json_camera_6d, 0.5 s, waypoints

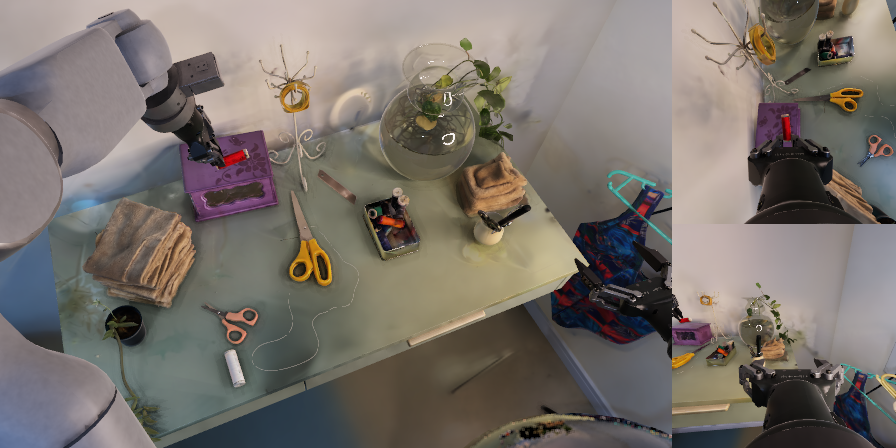R 423 41 818, -29 -65 71, 95 -25 15, 102. L -197 -112 892, 17 28 94, 29 90 -32, 17. Camera 846, 0 -53 -85
{"right": {"position": [0.423, 0.041, 0.818], "rotation": [-0.080, -0.721, -0.689, 0.955, -0.254, 0.155], "gripper": 0.102}, "left": {"position": [-0.197, -0.112, 0.892], "rotation": [0.941, -0.331, -0.074, 0.292, 0.901, -0.321], "gripper": 0.017}}

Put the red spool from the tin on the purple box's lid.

{"right": {"position": [0.423, 0.041, 0.818], "rotation": [-0.080, -0.721, -0.689, 0.955, -0.254, 0.155], "gripper": 0.102}, "left": {"position": [-0.238, -0.107, 0.888], "rotation": [0.971, -0.239, 0.008, 0.226, 0.907, -0.355], "gripper": 0.000}}
